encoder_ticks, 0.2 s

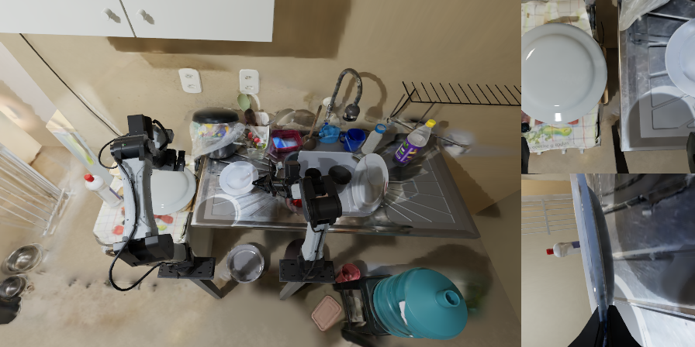R joints 11 107 42 24 -59 54, 344 -20 186, 23 91 -34, -10 -33 -94, 4. L joints 13 78 99 -84 6 12, 278 275 421, 45 0 -89, -1 -100 0, 98. Camera -185 -38 1098, 54 0 -84, 3 -100 2
2169,3268,2528,2317,1380,2667,4,2198,2936,3173,1088,2120,2190,98

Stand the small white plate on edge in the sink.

2157,3220,2541,2123,1374,2584,0,2198,2936,3173,1088,2120,2190,98
